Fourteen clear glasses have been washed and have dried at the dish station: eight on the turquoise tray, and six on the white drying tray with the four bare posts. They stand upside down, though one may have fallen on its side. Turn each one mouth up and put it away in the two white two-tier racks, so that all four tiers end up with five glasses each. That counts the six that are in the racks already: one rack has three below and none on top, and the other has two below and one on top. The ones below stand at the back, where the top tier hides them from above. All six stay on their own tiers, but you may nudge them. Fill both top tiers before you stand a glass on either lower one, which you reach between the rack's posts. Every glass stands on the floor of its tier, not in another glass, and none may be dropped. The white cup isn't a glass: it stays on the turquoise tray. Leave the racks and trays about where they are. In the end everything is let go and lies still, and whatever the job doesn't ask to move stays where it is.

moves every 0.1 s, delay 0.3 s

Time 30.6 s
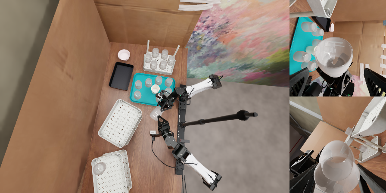C574 R523749296431477431454587517059 L526746277462530587490405528091

L492510511498498498500
L495507505
L497504501499499499487
L498504501499500499487
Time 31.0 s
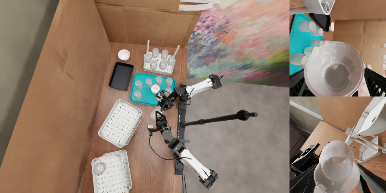C574 R523749296431477431454587517059 L523750284463531588490405529091

L499504501499500499493
L499504501
L499503501
L500502500
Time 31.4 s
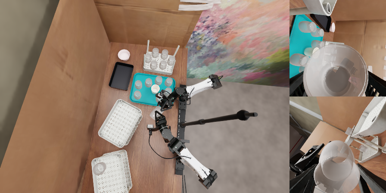C574 R523749296431477431454587517059 L523750285462531587489405529079

L500501500500500500474
L500500500500500500474
L500502500500500499484
L500502500500500499484
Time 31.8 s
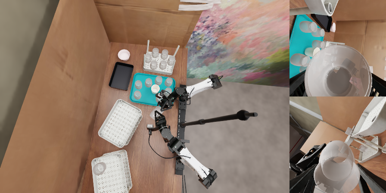C574 R523749296431478431454587517059 L522751285462532587489405530074

L500502500500500499484
R499499500499500500523 L500501500
R500499500499500500523
R499501500500500499517
R498507500
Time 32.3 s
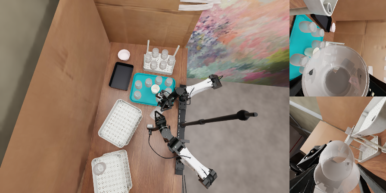C574 R523749296431477431454587517062 L522751285462532587489405530070

R498507500
R499507500
R503511505501500497500 L495497493500501501490
R509514511501499497500 L490495487499501502490
R517516517501499497500 L485492475496499505490
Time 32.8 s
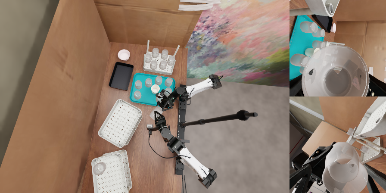C574 R523748296432476431453587517082 L522751285462532587488405530070

R523519520501498497500 L482488466493496509490
R519517511501496498500 L486485473495496511490
R508522503506497495500 L487478474495496514490
R497528500512499491500 L485478470492494515490
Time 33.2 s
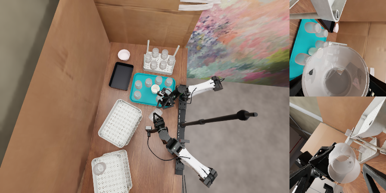C574 R526748301429476433454587518082 L519754280462538584484407534070

R497520502511500495500 L485481473492493513490
R493516502514502496500 L485481470490493514490
R487525502516504491500 L485482466488493514490
R486532501519503489500 L482481459485492515490
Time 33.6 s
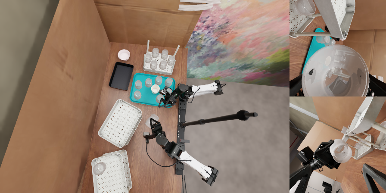C574 R529753303428484432460589522082 L514755271454544577486411542070

R488531502521503490500 L482479458484492515490
R492526503522502492500 L482479457483492515490
R493523505522502494500 L482482457482492514490
R494522508522502494500 L482484456481493512490
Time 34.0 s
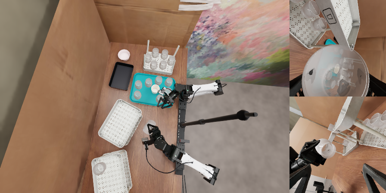C574 R525761304425506434474589537082 L509755260445552565486417554070

R495523509522501493500 L481485455480493511490
R496515507516501496500 L485486469485496509490
R497514508516500496500 L486487469485496508490
R500516510517500493500 L486487465484496507490
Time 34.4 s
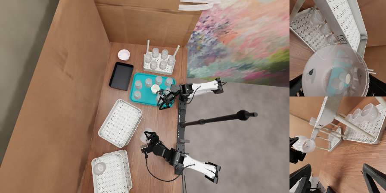C574 R524769306427530439488583555082 L505753247436559549485427567070

R499514508514500495500 L488487470487496507490
R499513509515500495500 L487485468485496508490
R502515512517500492500 L488486464484496507490
R501512510514500494500 L488486469486496507490
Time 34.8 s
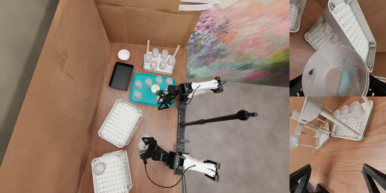C574 R524773308429545446496574567082 L501752237431563536483437576070

R501512512515500494500 L488486466485496507490
R504514514516501491500 L488486463484495506490
R503511512514500493500 L489486467486496505490
R503510514514500493500 L489485465484496505490
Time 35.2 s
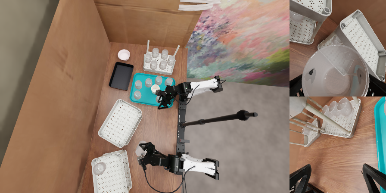C574 R525777311434559454503564577082 L497750227427564524481447582070

R506512517516500491500 L488485461483495505490
R504510514513500493500 L490486467485496505490
R504509515514500493500 L489486464484495505490
R508510517515500490500 L487483461483495506490
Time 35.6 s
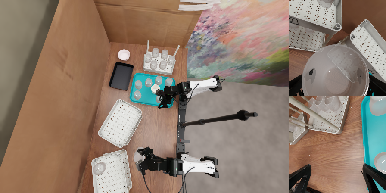C574 R527781315441572463511552585082 L494748217424564512478457587070

R506509515513500491500 L487483465484495506490
R506508517514499492500 L488483463483495505490
R509509520516499490500 L489484459482494505490
R507508517514499491500 L490484464484495504490
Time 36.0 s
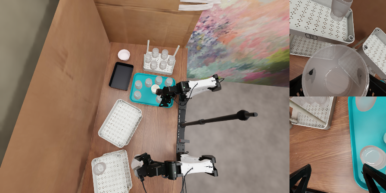C574 R530783319449582474517539591082 L490746207422563499473468591070

R507509519514500490500 L491485463483494503490
R511511521515500489500 L490485463482494503490
R509510517512500491500 L492486469485495503490
R506511516512500492500 L491486471486496503490
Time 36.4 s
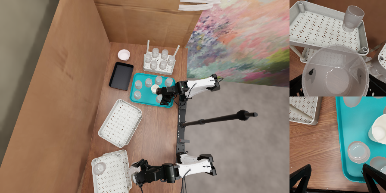C574 R533784324458590486521525595082 L487745196421560486468480593070

R505511515511499492500 L489485473486497503490
R506513515511499491500 L488484473487497503490
R505511513509499492500 L491486476488497502490
R502512509506499494500 L491485482491498503490
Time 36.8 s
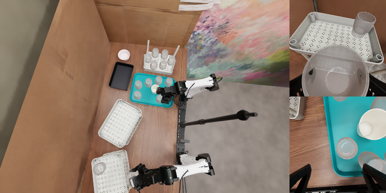C574 R535787329467594497524512596082 L484744188421557476465491593070

R499512506504499496500 L491484486493499503490
R498513503503499497500 L491484489495499503490
R499515503502499497500 L491484490496499503490
R501518503502499496500 L491484490496500504490
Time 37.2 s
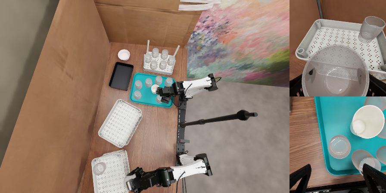C574 R536789331473596503523503597082 L480744183422555470463498593070

R503520503502499495500 L491484490496500504490
R506522503502499494500 L493485491496500503490
R507519504502500494500 L495485494497500503490
R508517504501500494500 L497486495497500503490
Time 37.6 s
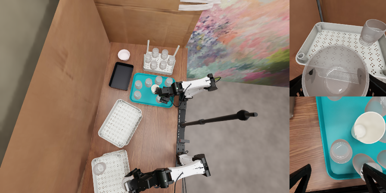C574 R533790331471595503523504597082 L477743181422554469463499593070

R508515504501500495500 L498487495497500503490
R508515504501500495500 L499488495497500503490
R508515503501500495500 L499488496497500503490
R508515503501500495500 L499490497498500503490
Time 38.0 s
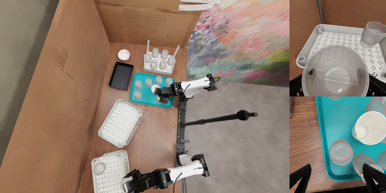C574 R533791331471596503522503597082 L476742181421553469463500593070

R506511503501500496500 L499492498
R503507502 L500496498
R501503501 L500498499
hold
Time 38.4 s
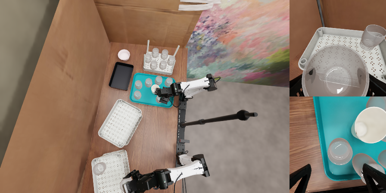C574 R534794332474596504522502597082 L476740180420551468463501593070

hold
hold
R500506500 L492501496
R500512501500501498500 L483502490
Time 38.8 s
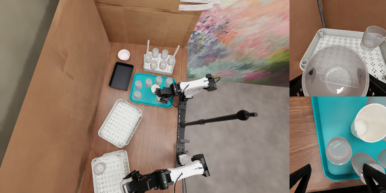C574 R535795332475597504522502598082 L476739180420551468463501593070

R500514501 L472506483
R499512501 L467512481
R499508500 L470513485
R499507500 L470513485
R498508500 L468511484
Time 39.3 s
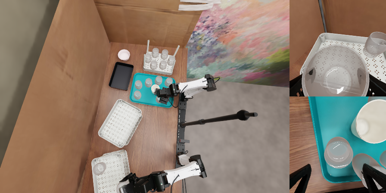C574 R534799332476597504523501597082 L470739175420549466461501592070

R499508500 L468511483
R499508500 L468516483501501499490
R499508500499500500500 L468518483
R499508500 L471516485
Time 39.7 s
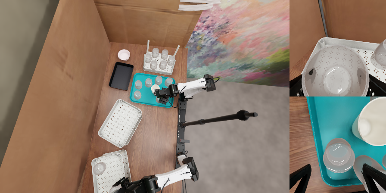C574 R534801332476597505523501597082 L459742168420550466461501592070

R499509500 L471516485
R499510499 L470515484
R499511498 L473518486
R499511498498499499500 L480524490
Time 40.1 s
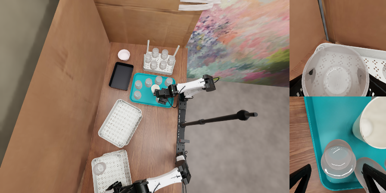C574 R533804333476597505523501597082 L449748162421550465461501592070

R498510499 L491528497501502498490
R497510500499499500500 L498528502502502497490
R498505499 L502523504502501496490
R499501500500500500500 L503518505502501496490
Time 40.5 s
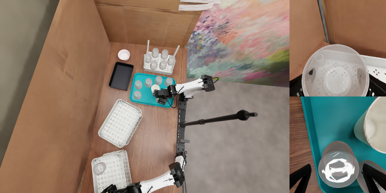C574 R532808333476597505523501597082 L440752157420549465460501592070

R499499500500500500485 L502513504502501497490
R499499499500500500485 L502512504502501497490
R499499499500500500492 L502512504502501497490
L502513504502501497490
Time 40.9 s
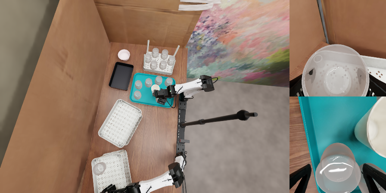C574 R532810333476597505523501597078 L439754156420548465461501592070

L502512504502501497490
R499498499 L502512504502501497490
R499498499500500501474 L502512504502501497514
R499498499500500501474 L502512504502501497511
R499498499500500501482 L502510503501501498508
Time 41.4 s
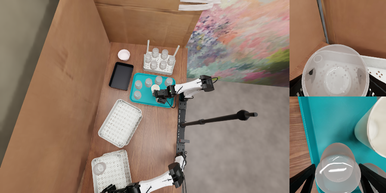C574 R532810333476597505523501597067 L439754156420548465461501592070

R499498500500500501482 L502509503
R499498500500500501482 L502506502
R499498500
R496484499499500503490 L510492504
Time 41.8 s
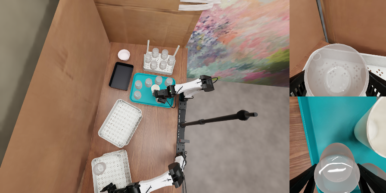C574 R532810334476597505523501597060 L440756157420550466461501592081

R493469499499500505490 L518484508
R489467498499500506490 L518480507
R483458495497501510490 L521474510
R488454493496501508490 L525475513501500501500
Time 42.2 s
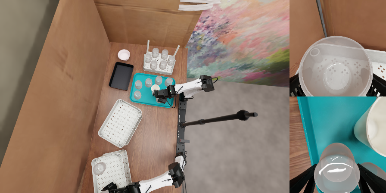C574 R533809334478597505523500597060 L441758157421552467462501592081

R490459492495502507490 L522483512
R487470487493501510490 L519485521505501500510
R489484483491501510490 L519489531509502498510
R491490479489500510490 L520492541513503497506
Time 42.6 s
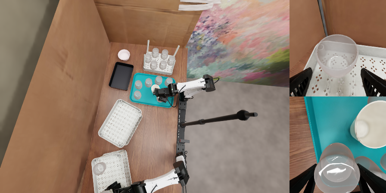C574 R532799334476597505524501597060 L448751160421552467462501592081

R493493481490500508490 L514489534511503499500
R496495482490500507490 L514484533512502501500
R496496481489500507490 L516482534513502500500
R494494479488501509490 L518476539514502500500
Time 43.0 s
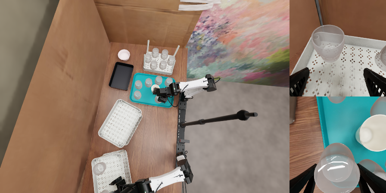C574 R529794330467594499525510596060 L455749169423558473464496593090

R497495483490500507490 L511472529510502503500
R498495483489500506490 L512472529510501503500
R496493482489500507490 L517479532512501500500
R494491479487500509490 L520484539514502498500
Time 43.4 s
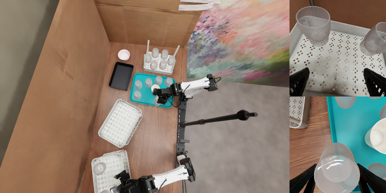C574 R527793326459591491524520595060 L461748179426566483465486593090

R494490478486500509490 L520482541514502498500
R495490478486500509490 L521481541515501497500
R496489478486500509490 L522481541515501497500
R499492483489499506490 L513482528511500500500
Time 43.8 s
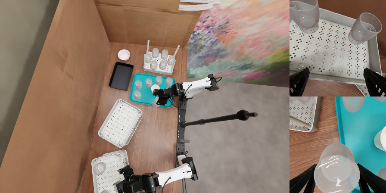C574 R525791323452586485523530593060 L468747189431572492466477591090

R499491483489499506490 L513483529511500500500
R497489482489499507490 L517486532512500497500
R496486479487499509490 L522487539513501495500
R496485479486499509490 L523484541514501495500
